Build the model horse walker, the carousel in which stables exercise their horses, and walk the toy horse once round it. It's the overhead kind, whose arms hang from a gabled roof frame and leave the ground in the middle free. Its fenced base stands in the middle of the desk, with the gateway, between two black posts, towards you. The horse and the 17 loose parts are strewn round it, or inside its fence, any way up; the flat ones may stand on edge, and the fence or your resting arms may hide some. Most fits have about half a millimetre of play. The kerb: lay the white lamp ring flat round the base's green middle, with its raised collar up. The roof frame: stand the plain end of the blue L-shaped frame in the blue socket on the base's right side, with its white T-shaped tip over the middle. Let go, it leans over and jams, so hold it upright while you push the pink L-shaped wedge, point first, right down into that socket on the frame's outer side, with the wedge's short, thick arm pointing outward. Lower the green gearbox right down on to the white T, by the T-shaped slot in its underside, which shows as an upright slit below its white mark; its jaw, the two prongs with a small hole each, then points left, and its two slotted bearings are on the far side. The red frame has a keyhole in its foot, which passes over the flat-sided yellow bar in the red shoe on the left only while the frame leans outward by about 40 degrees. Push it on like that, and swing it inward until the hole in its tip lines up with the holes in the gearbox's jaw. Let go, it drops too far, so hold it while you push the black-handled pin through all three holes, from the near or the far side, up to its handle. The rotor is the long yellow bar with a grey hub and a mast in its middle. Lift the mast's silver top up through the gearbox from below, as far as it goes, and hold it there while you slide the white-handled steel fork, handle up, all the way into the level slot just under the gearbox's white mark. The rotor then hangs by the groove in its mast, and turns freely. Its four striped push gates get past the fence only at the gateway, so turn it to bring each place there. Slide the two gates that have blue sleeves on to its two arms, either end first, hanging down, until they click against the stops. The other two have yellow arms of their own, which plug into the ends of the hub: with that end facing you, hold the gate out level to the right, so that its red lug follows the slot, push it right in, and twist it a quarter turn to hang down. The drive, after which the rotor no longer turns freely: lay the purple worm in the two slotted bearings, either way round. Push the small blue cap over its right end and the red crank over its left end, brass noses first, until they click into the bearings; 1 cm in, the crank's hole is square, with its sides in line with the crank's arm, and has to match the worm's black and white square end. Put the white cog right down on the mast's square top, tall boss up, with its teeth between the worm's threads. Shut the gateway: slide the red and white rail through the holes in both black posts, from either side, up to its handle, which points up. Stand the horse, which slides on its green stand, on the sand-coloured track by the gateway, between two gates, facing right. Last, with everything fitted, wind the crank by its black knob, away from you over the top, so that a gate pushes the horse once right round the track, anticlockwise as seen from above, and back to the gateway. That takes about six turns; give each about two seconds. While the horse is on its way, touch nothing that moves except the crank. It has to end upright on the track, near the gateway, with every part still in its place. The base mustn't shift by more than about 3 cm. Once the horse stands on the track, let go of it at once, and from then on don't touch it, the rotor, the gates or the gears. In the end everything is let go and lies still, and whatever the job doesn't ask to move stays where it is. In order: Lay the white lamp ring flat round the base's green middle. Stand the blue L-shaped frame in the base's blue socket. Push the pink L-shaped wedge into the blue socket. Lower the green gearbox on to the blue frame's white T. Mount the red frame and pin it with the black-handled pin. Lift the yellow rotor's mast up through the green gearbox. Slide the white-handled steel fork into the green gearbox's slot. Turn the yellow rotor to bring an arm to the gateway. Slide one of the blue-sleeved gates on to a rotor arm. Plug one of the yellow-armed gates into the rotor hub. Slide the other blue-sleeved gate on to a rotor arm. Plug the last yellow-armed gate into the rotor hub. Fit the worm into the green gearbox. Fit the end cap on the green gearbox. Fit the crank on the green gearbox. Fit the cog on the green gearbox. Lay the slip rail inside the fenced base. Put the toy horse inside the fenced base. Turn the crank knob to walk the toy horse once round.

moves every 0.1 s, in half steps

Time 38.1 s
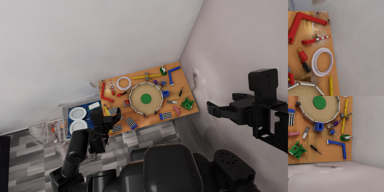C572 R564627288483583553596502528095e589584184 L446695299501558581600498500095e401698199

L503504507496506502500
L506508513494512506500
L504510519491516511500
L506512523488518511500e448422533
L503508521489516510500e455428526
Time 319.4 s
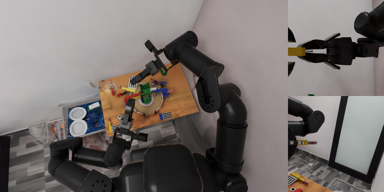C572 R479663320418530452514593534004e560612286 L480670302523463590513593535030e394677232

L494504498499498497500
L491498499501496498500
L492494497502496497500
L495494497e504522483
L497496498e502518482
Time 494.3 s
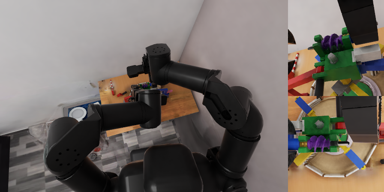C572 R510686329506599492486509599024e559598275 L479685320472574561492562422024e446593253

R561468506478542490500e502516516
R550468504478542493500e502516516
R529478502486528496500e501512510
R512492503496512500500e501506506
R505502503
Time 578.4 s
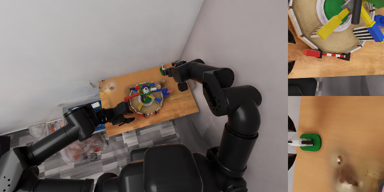C572 R533714367480584550408501461033e564603280 L477709285556582513531494405025e386636221

R482566546500504500500e479568544
R480582546e479580548
R489550521e488546526
R496510507
R498498503
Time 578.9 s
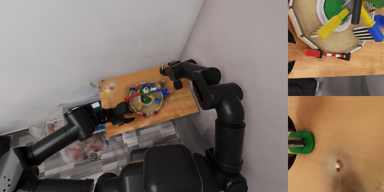C572 R530725373480585550407501462033e561613287 L477709285556582513531494405025e386636221

hold
hold
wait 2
R500500500499500502467
R500500500499500502467
R502500501502502501477
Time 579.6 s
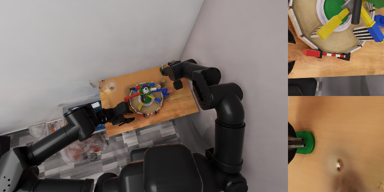C572 R530725373480584550407500463015e561613287 L477709285556582513531494405025e386636221

R502500501502502501486
R501500498500500500486
R501498498500500500486
hold
hold
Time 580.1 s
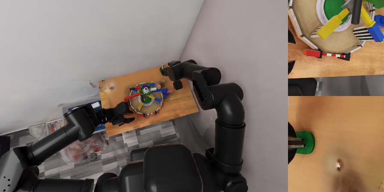C572 R530725373480584550407500463015e561613287 L477709285556582513531494405025e386636221

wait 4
R501492498e501494498
R499472490500498500490e503478488
R496446476500496500490e505454474
R493422462500494500490e508434458
R496406447500492500490e512420441
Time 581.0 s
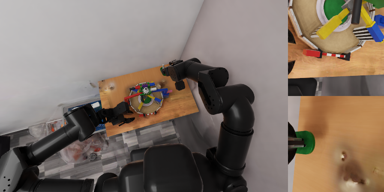C572 R530715368479585549408500461015e563605282 L477709285556582513531494405025e386636221

R498396432501492498490e514412426
R502392416501490498490e516408408
R506394402501490498490e518412395
R512404393500490496490e522420385
R513416387502490494490e522434381
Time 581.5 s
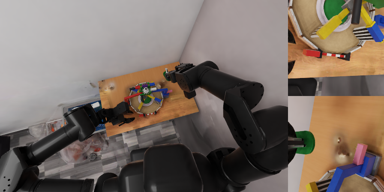C572 R531688343477585547412503453015e567582255 L477709285556582513531494405025e386636221

R518430388502492494490e523446379
R520446392502492494490e521460383
R520460403500492496490e518472395
R520472418500494496490e517484411
R517482440e513490432
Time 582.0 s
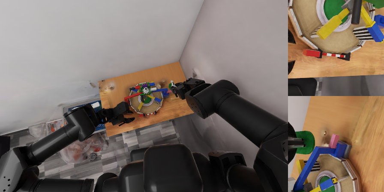C572 R536677320478586547415507448015e572573230 L477709285556582513531494405025e386636221

R509492463e507496459
R504498486e503498485
hold
hold
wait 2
R502506501501498498490e498500503
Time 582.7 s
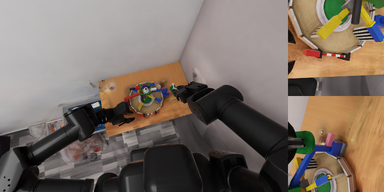C572 R537676316479586547416508447015e573573226 L477709285556582513531494405025e386636221

R507526504e496502517
R515556507499496497490e494504539
R521584501498494496490e492508557
R520600491498492496490e492512568
R515608476494490498490e493516574
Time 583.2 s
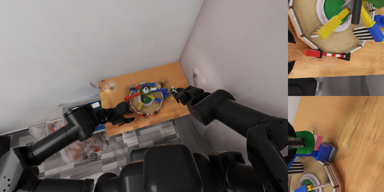C572 R540690317477585548419510443015e572574235 L477709285556582513531494405025e386636221

R507608459492488502490e493520577
R500600448492488505490e493524574
R496588440490490508490e494526568
R492570442490492508490e494526558
R492550450493494507490e495520544
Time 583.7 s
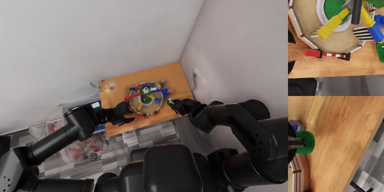C572 R538712306468586540425502434015e570580253 L477709285556582513531494405025e386636221

R496530466495498504490e497514527
R501514484e498506511
R499504497
hold
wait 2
R500516500e497512519
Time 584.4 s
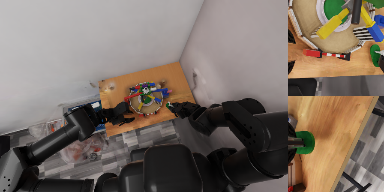C572 R538716302466586538426500433015e570582257 L477709285556582513531494405025e386636221

R500542500e491532551
R502550497e489538557
R503530495e494522532
R503508499
R502500501
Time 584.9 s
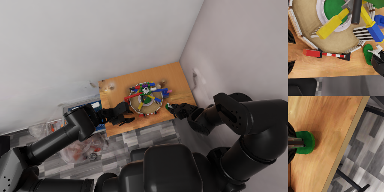C572 R538723302466586538425500433015e569587264 L477709285556582513531494405025e386636221

hold
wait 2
R500506500
R500510500
R501508498e541510514
R502508501e555512514
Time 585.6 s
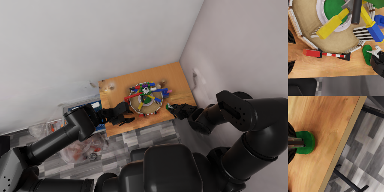C572 R538724302466586538426500433015e572588266 L477709285556582513531494405025e386636221

R496508502
R497508501
R500500500
R500500500
hold
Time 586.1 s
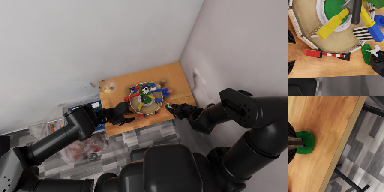C572 R538725302466586538426500433015e575589268 L477709285556582513531494405025e386636221

hold
R500500500500500500520
R500500500500500500520
R500500500500500500517
R500500500500500500507
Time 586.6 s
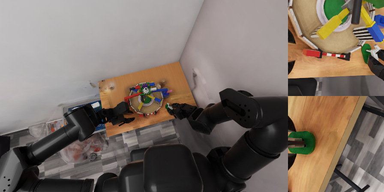C572 R538725302466586538426500433033e575589267 L477709285556582513531494405025e386636221

hold
hold
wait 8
R503490499e500490488
R508462495e503466454
R513432491501498498500e508444414
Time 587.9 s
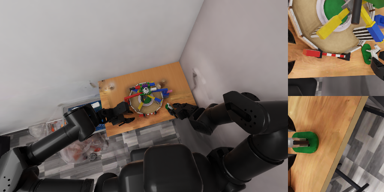C572 R539720301466586537426499433034e576585262 L477709285556582513531494405025e386636221

R516418486e509438389
R514422485e508450391
R510448488502502501500e505470422
R505476496e501488465
R503494499
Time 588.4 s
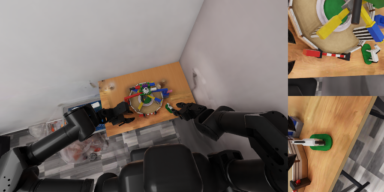C572 R541707298466586538426500433034e577576244 L477709285556582513531494405025e386636221

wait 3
R502502501e499500502
R506506509498500496500e497502508
R514514516495500490500e494506517
R515518524493500486500e490508527
R517520530492500483500e487512535
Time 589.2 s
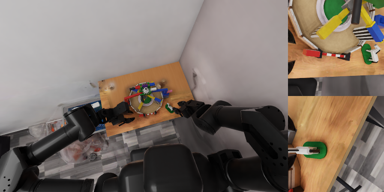C572 R545710301473590534426503433034e576578248 L477709285556582513531494405025e386636221

R517522537490500479500e484516540
R514522538488502478500e482520546
R509518537488502478500e481522547
R503516533485500479500e480526549
R496514528482500479500e478530552
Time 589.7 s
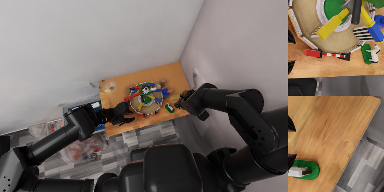C572 R549715309494597521426510434034e571583259 L477709285556582513531494405025e386636221

R488510523482502479500e478534552
R480506516483502482500e479536551
R474502507481502485500e480538549
R471498498479502489500e480540546
R467496493478502490500e479540544
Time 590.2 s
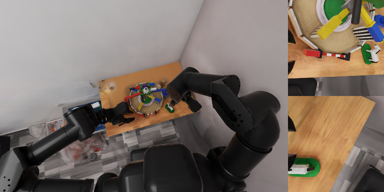C572 R545716310510600503426509434034e566592271 L477709285556582513531494405025e386636221

R465492487479502491500e481540540
R466490483481500493500e484538535
R469488482480500494500e485536531
R473488483482500498500e485532526
R478490486487500499500e491524518
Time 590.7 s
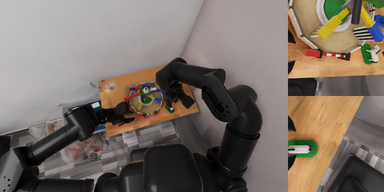C572 R538712305516598485425502433034e562600278 L477709285556582513531494405025e386636221

R483492486489500498500e493520515
R488498492494500498500e496514509
R494500498e498506503
hold
hold
